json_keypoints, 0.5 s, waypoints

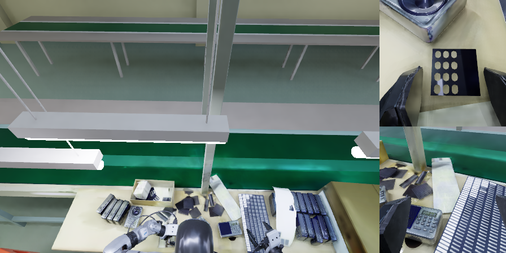R 168 -273 157, 88 40 -27, 41 -91 -3, 80. L 153 77 10, -6 -76 -65, -100 8 0, 57. Camera -96 22 1073, 69 2 -72, 3 -100 0
{"right": {"points": [62.7, -320.7, 189.1, 147.6, -227.1, 158.7, 188.2, -318.1, 155.6]}, "left": {"points": [160.1, 168.7, 87.3, 114.8, 80.3, 9.7, 191.2, 74.3, 9.8]}}

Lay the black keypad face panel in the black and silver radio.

{"right": {"points": [62.7, -320.7, 189.2, 147.5, -227.1, 158.7, 188.2, -318.2, 155.6]}, "left": {"points": [159.5, 168.2, 85.0, 118.8, 79.5, 8.0, 183.7, 74.4, 7.0]}}
